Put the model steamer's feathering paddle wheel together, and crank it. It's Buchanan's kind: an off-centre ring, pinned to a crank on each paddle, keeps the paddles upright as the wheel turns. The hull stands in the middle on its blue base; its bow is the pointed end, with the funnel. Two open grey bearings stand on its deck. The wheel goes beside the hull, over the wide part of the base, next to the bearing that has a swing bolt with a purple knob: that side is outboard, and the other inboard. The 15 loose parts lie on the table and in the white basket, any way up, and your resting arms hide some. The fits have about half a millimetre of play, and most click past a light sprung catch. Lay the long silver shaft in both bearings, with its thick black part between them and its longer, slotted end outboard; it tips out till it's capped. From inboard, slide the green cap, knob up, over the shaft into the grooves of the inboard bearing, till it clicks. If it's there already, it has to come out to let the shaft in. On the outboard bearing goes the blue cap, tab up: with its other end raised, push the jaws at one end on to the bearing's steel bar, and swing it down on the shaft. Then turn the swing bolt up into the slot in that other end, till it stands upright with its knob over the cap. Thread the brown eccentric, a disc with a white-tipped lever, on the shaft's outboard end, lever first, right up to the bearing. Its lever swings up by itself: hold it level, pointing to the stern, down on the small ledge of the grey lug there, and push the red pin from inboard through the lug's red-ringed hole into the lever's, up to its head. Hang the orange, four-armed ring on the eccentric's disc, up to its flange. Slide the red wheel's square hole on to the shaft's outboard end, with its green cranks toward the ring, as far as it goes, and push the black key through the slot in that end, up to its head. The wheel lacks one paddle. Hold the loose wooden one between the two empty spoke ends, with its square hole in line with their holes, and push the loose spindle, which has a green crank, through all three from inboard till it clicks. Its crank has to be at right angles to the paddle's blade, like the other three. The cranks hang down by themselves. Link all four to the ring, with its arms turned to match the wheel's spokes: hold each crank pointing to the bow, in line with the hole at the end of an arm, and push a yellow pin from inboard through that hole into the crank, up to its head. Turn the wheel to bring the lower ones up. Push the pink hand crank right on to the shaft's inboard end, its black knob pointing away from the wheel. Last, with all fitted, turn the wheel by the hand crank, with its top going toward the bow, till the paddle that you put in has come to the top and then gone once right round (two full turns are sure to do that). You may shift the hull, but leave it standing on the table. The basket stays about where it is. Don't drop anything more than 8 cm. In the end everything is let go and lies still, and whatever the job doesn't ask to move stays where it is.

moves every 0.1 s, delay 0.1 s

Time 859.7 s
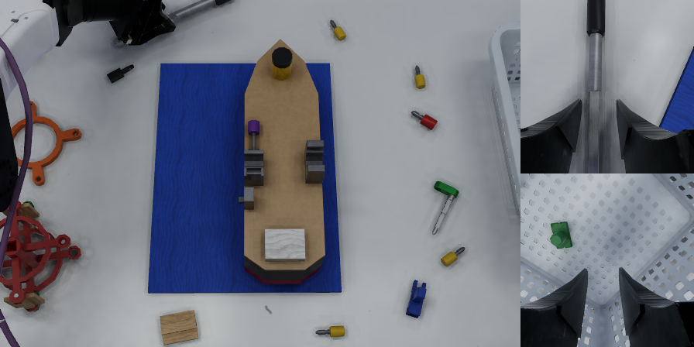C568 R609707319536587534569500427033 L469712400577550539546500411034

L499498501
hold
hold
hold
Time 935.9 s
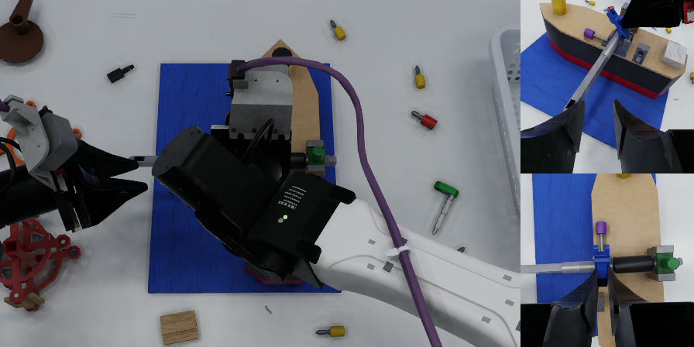C568 R499682332502558581600499498009 L467683325591514539541487410028

R501505493497499498491
R501505495497499498491
R501504495497499498491
R501504495497499498491
R501504496497499499491
R500504496498499499491
R500504496498499499491
R500504495497499499491
R501504495497499498491
R501505495497499498491
R501504495497499498491
R500504496498499499491
R500504496498498499491
R500504496497498499491
R501504495497498498491
R501505495497499498491
R501505495497499498491
R501504495497498498491
R501504496497499498491
R501504496497498498491
R501504495497498498491
R500504496497498498491
R500504494497498498491
R500504493497498497491
R500504493497498497491
R500503494497498498491
R500503494497498498491
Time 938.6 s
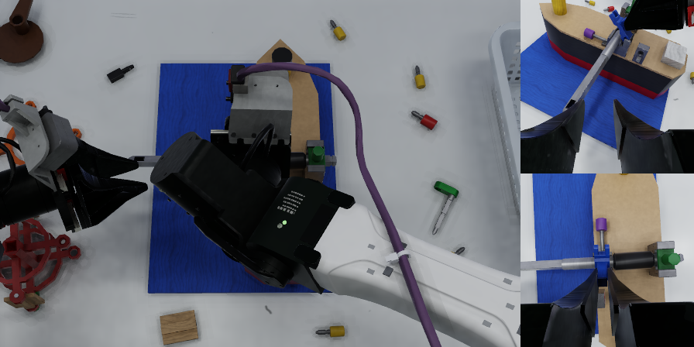C568 R499683331502558581600499499009 L467683325591514539541487410028

R500503495497498498491
R500501498
R500501498
R501501498
R500501498
R500501498
R501501498
R500501498
R501501498
R501501498
R501501498
R500501498
R501501498
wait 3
R501501501495500499491
R501501503492500499491
R501502504487500499491
